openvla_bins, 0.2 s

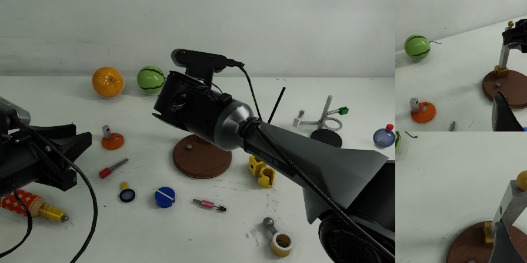R 14 -44 641, 16 -2 99, 97 16 -16, 25. L -175 7 479, 52 -36 78, 84 37 -39, 26. Camera 527, 1 -74 -67

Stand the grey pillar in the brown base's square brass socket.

130 117 107 130 127 127 64 144 126 140 133 126 121 68
